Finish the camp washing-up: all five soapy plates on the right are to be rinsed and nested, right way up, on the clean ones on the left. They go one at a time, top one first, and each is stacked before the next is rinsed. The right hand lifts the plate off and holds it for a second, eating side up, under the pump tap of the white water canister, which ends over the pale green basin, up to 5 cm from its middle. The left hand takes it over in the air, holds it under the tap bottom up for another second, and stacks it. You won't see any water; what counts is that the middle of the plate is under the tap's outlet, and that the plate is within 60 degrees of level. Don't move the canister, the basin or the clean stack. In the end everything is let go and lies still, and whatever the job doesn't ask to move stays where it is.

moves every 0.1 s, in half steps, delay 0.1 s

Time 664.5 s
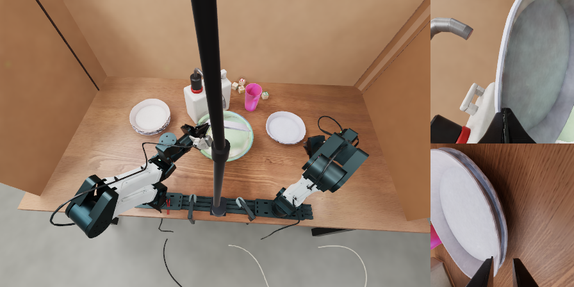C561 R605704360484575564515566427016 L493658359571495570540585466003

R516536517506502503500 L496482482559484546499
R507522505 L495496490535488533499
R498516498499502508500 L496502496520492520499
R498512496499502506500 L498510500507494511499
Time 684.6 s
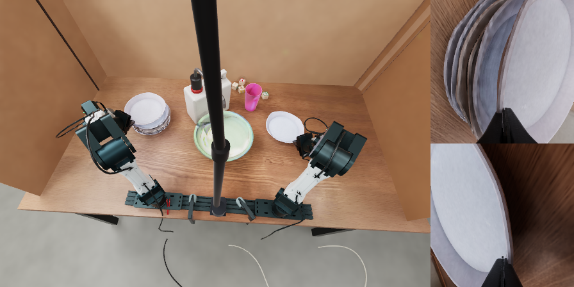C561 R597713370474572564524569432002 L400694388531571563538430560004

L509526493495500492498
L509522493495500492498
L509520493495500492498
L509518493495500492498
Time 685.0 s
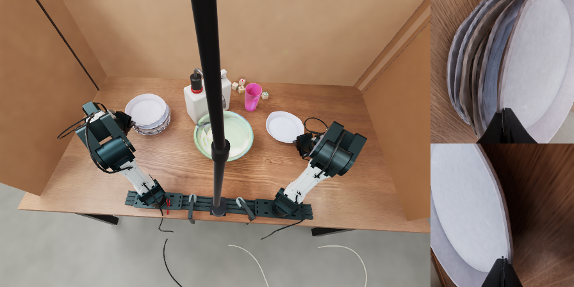C561 R597713370474572564524569432002 L400695388531571563538430560004

L509518493495500492498
L509518493495500492498
L508514495495500492498
L506506497
hold
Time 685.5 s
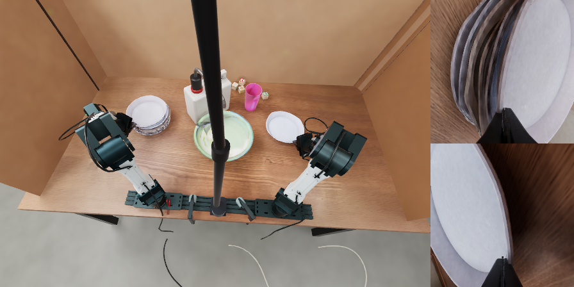C561 R597713370474572564524569432002 L401697387532572562537430561004

hold
hold
hold
hold
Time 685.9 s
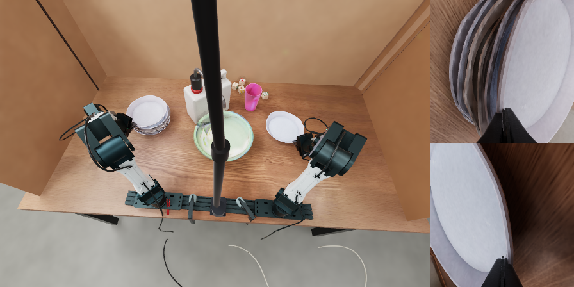C561 R597713370474572564524569432002 L401697387533571562536430562004

hold
hold
L498500500500500502514
L498502500500498502512
L498500500500498502508
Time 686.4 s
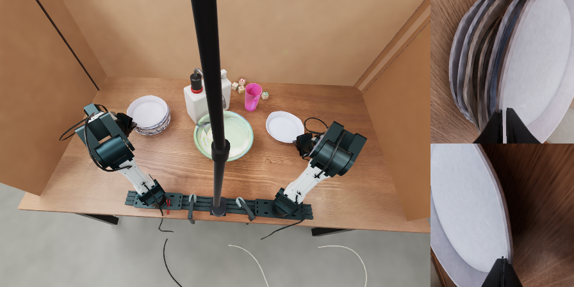C561 R597713370474572564524569432002 L401698387534571561536430562011

hold
hold
hold
R500494498 L492500497
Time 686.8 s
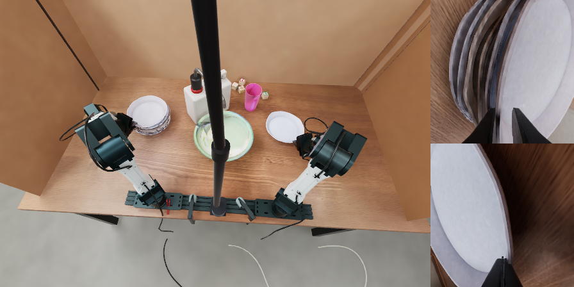C561 R597713370474572564524569432002 L401698387534571561535430562015

R500488498 L485500493500496502500
R502474496 L475498488500492502508
R501462494 L466498485500490502508
R502448496 L461476476498486502540
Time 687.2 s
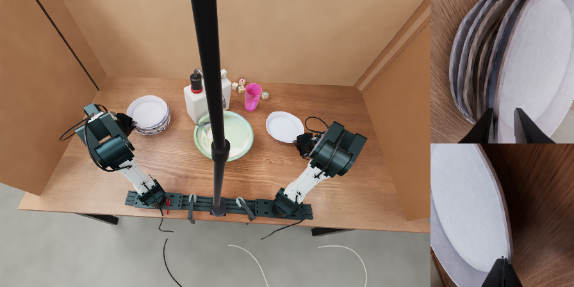C561 R596712369473573563523568430002 L401698387533571562535430562020

R506436501508500495498 L465456471496484502540
R499414508512500497498 L502434464491484509523
R493396515514502497498 L532412463492484517505
R462380518520502502498 L566414455492488521500
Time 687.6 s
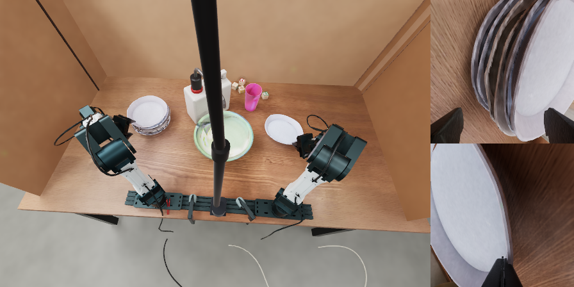C561 R593709364470577557518563424002 L400694381530575559530434569063

R434370521525502508498 L597438448490494519500
R399374514525496512498 L609460443489496515500
R379392500522492516498 L607464445493498515500
R368410489522484514498 L607462445501502514500
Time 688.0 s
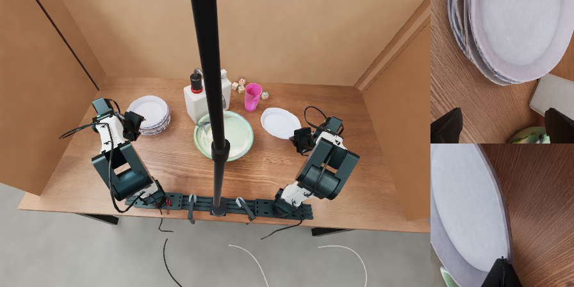C561 R583694364469575559517565426003 L418682373523579557538439570064

R370416487523478508498 L605464447507506511500
R372420485528470499498 L607466447513512507500
R376426482531466491498 L607468447515516505500
R379434480534460482498 L609470447518520500500
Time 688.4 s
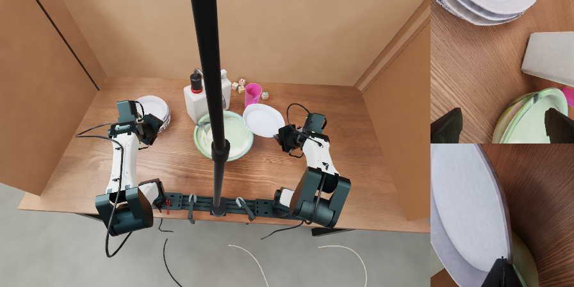C561 R561685361460570559526570433003 L440674365527576560549436559064

R381440480536458478498 L607470449520524498500
R390444483540460476498 L606472451521526492500
R396444484542462476498 L604468455523528488500
R412446489540468482498 L594478460518524484500
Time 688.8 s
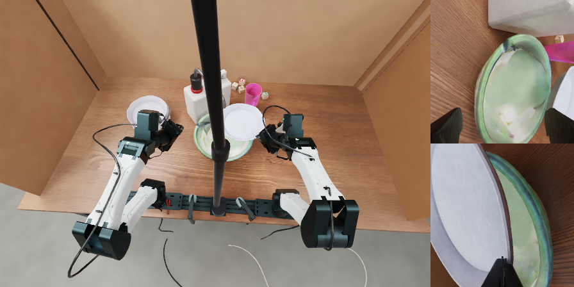C561 R540679356454568557549573453003 L463668355543566562558427537064

R423450492539474486498 L585482467515522484500
R441456494533482493498 L567496485509512487500
R453458495528486497498 L552506499507506489500
R474462499520492502498 L534520517
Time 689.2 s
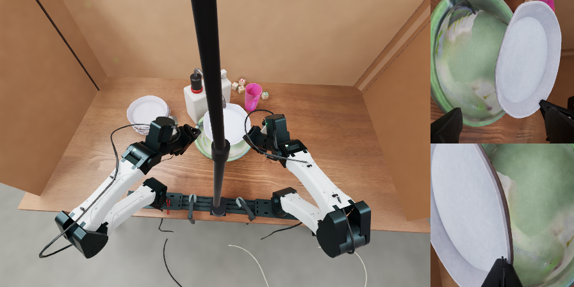C561 R527676354451565557562573471003 L479664350560554559555419519064

R486464503519496504498 L523532526
R490462505517496506498 L517534528496494504500
R490462503517496508498 L517530526496496504500
R488462501515494509498 L514524523500496504495
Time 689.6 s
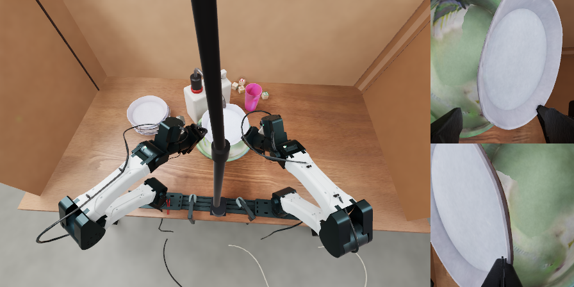C561 R526676354452566558564571473003 L485668354561553559554418519064

R488462501515494509498 L510520519500496502495
R488470499513494507498 L505516514500496502478
R490480499507494505498 L501510512500496502481
R494490499 L499506506500496502491
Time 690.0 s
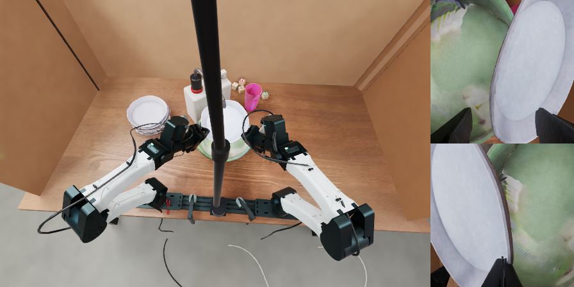C561 R525672354450561562563574477003 L488671357560554559554418520045

R496496498 L496502504
R498496500 L496500504
L496500504
L496500504
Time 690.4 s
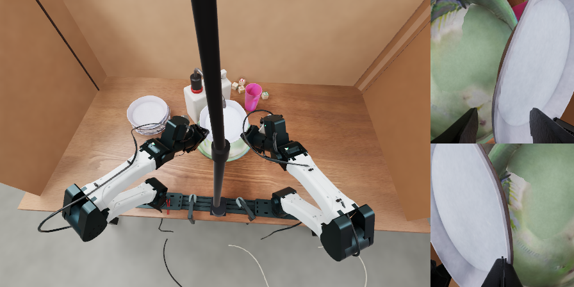C561 R525671354448560561562575478003 L488672357560555559554419520041

L496500502
hold
hold
hold
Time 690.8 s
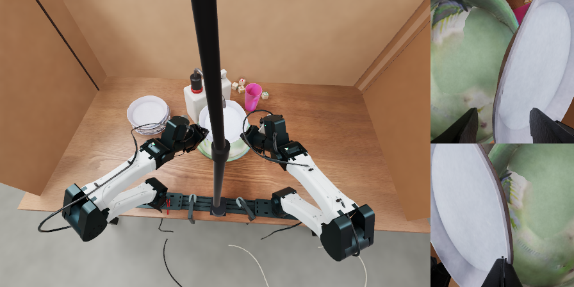C561 R524671354448560561562575479002 L487672357559555560555419521041

hold
hold
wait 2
L502500500500500500460
L502500500500502500460
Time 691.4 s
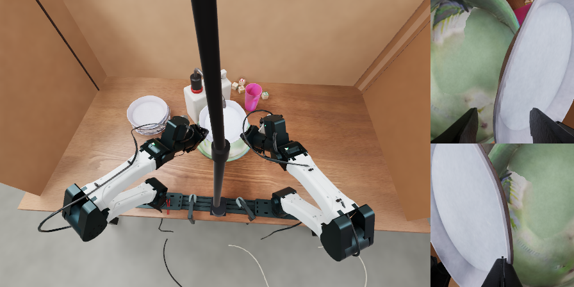C561 R524671354448560561563575479002 L487672357559555560555419521029

L500500500500500500485
hold
hold
hold
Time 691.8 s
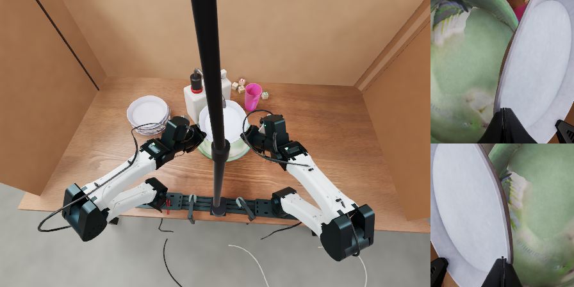C561 R524671354448560561563575479002 L487672357559555559556419519004

R500498500502502500514
R500498500502502500514
R500502498500500500510 L500496502
L500496502
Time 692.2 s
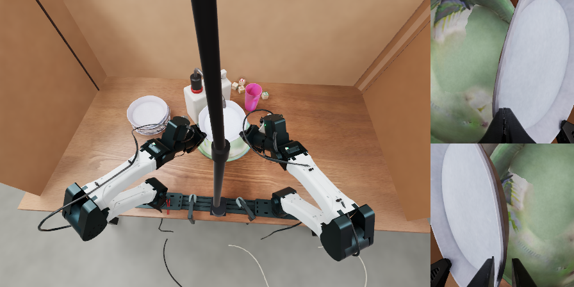C561 R524671354448560561562575480015 L487673357559556559554419522003

L500496502
L500496502
R507494489500500500514 L500496502
R514488480500500500514 L500496502
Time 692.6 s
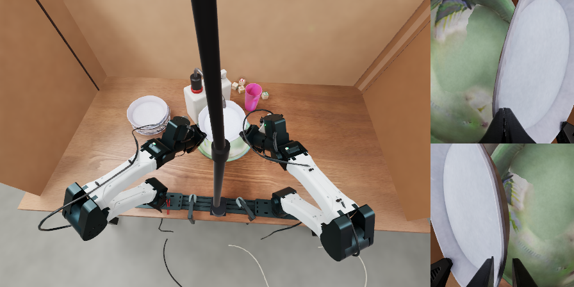C561 R524670354448559561562576480019 L487673357558556559554419523003

R535474472498504500507 L501500512517512506499
R551464471500508500500 L502504522531522511499
R574460493504522500500 L499524528549534527499
R589468509506532499500 L495542531562544540499
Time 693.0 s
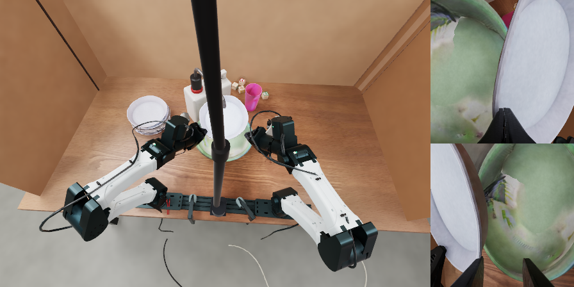C561 R531667350452560563561575475030 L488670361561548564555417509003

R590482519502534500500 L491550529576552555499
R582492516500532500500 L488556523583554566499
R562496512500522500500 L489554513588554574499
R547496507500516498500 L491544509592554577499
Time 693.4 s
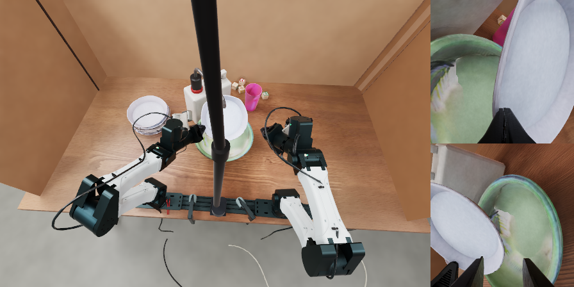C561 R547663352466558574554576465030 L486675369564535569570437466003

R524496504500508498500 L498528500595550581499
R510498501 L503516494597546581499
R504500500 L511488485602542576499
R504500500 L512474481606538572499
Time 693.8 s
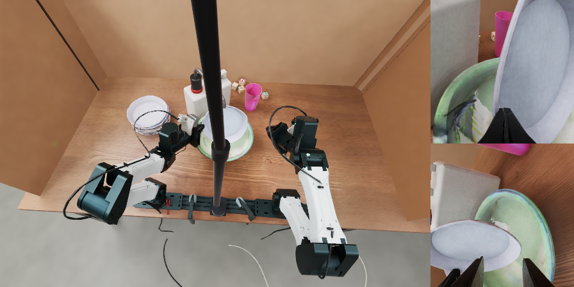C561 R551662353470558576553576463030 L487675371568523569572492431003

R504500500 L513460471608532570499
R504500500 L515454466607526568499
L514448458609520565499
L513438454611516565499
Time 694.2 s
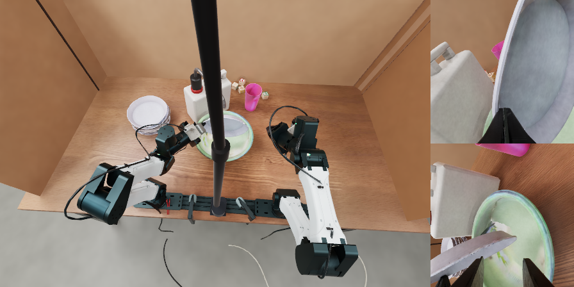C561 R551662353471558576553576463030 L489667367573507568555553436003

L515448452601510560499
L513456454594506555499
L510474463577502546499
L507482469562500540499
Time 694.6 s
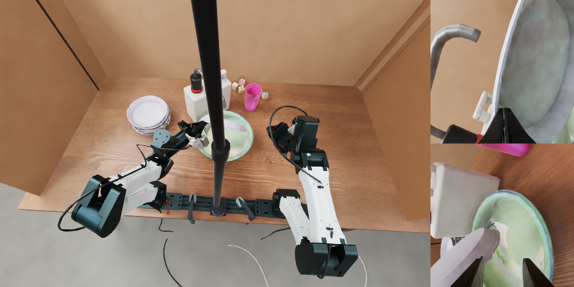C561 R551662353471558576553576463030 L491657361576492565533591473003

L506492477539500528499
L505502485522502518498
L505510491509502509498
L505512493503502506498
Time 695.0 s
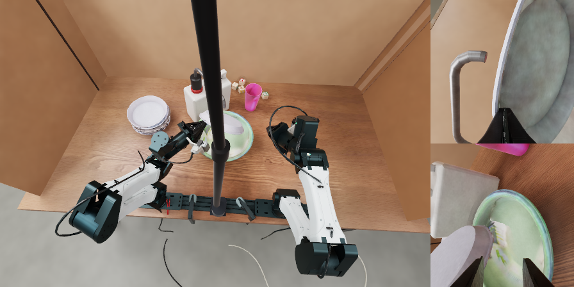C561 R551662353471558576553576463030 L491654358577488563520598494003

L503512492
L503512494
L502512496
L502506496
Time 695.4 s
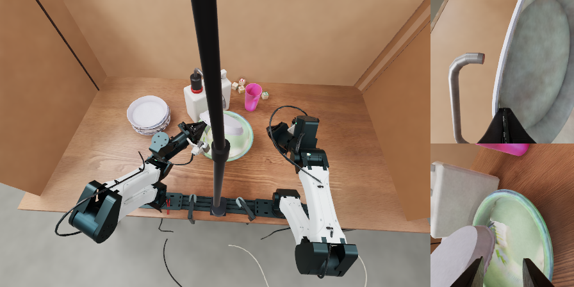C561 R551662353471558576553576463030 L491655357577488563519598496003

L502504498
hold
hold
hold
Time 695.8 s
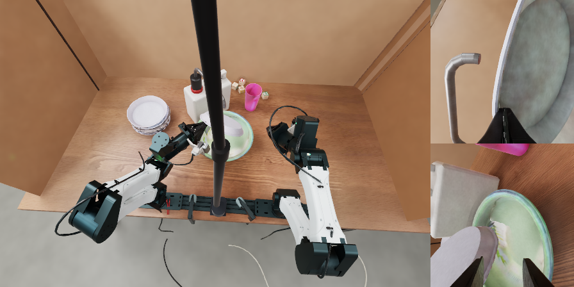C561 R551662353471558576553576463030 L491655357577489563518598495003

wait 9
L481488506496502498498
L463476512490504499498
L428448519482502498498
L408416521477502494498
L391396517466496483498
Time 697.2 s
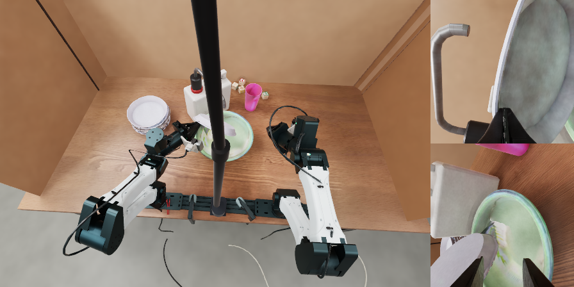C561 R551662353471558576553576463030 L482657361575501567516597481003

L385400514453492475498
L383422514439482458498
L383436518432472447498
L394466523425466435498
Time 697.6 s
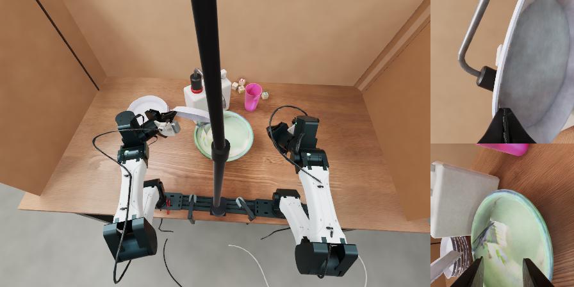C561 R551662353471558576553576463030 L460646366564514575534583455003

L398484526426460429498
L404502528428454423498
L406514528428450421498
L408524527427444419498
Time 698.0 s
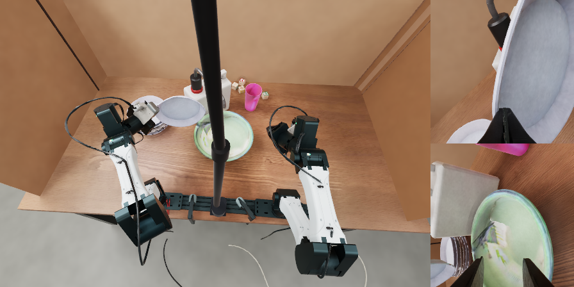C561 R551662353471558576553576463030 L443648371553528580571538440003

L406530528427440419498
L406538530428436421498
L405540530428432421498
L405542532430428423498
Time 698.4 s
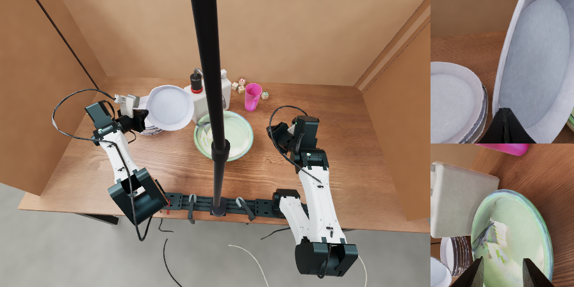C561 R551662353471558576553576463030 L429657375544544579590478462003

L401546534430426423498
L399550538428424425498
L396554545428422427498
L402556546437428438498
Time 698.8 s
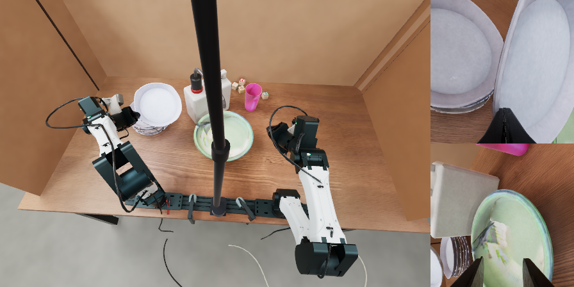C561 R551662353471558576553576463030 L415669381538560571577438512003

L410558543447434449498
L431556533460448464498
L446552526473460475498
L461544516487474487498
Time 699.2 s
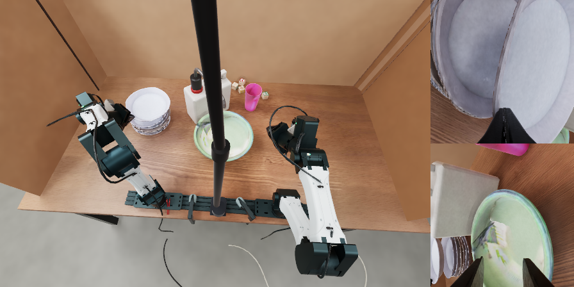C561 R551662353471558576553576463030 L405682386535571561550431552003

L471536511495484494498
L480536504500492496498
L490548497498494496498
L491550495495496494498
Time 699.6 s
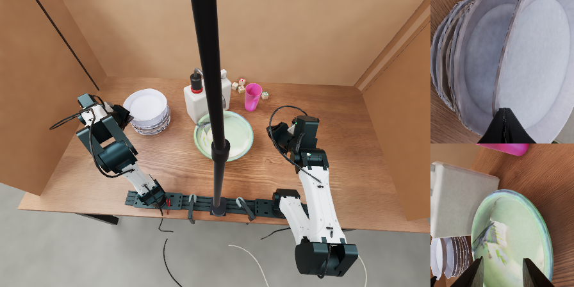C561 R551662353471558576553576463030 L401687389532572562545431556003

L491542493495496494498
L491532495
L491528495
L491522495
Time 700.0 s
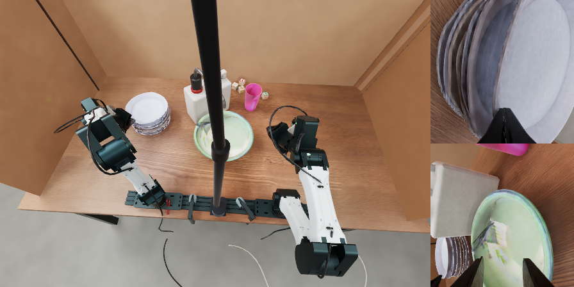C561 R551662353471558576553576463030 L401691388532572562544431557003

L491518495
L489514495
L489514495
L492512497
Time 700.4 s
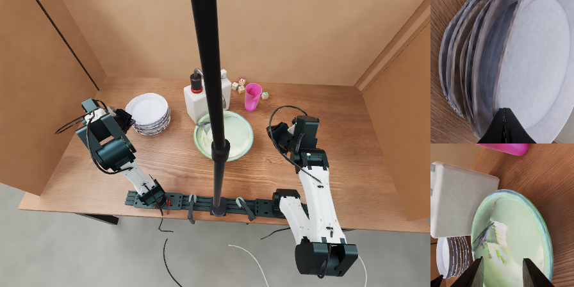C561 R551662353471558576553576463030 L401693388532572561544431558003

L496506498
hold
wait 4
L500500500500500500514
L500500500500500500512
